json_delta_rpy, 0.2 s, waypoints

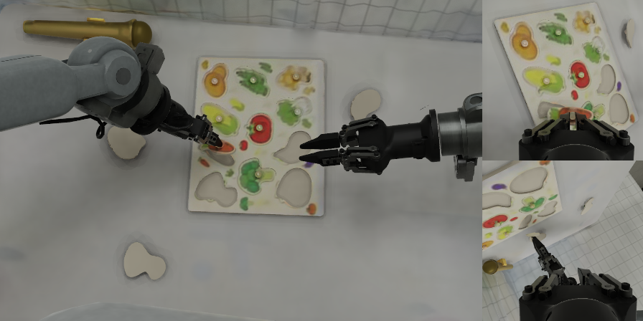R 421 -100 178, -13 95 -27, -90 0 43, 25. L 460 46 61, 4 -50 -86, -29 -83 47, 10. Camera 105 -37 1086, 31 4 -95, 12 -99 0

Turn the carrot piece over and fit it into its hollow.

{"right": {"grip": 0.27}, "left": {"position": {"x": -3.4, "y": -1.8, "z": -7.6}, "rotation": {"roll": 7.6, "pitch": -2.4, "yaw": -5.1}, "grip": 0.00}}
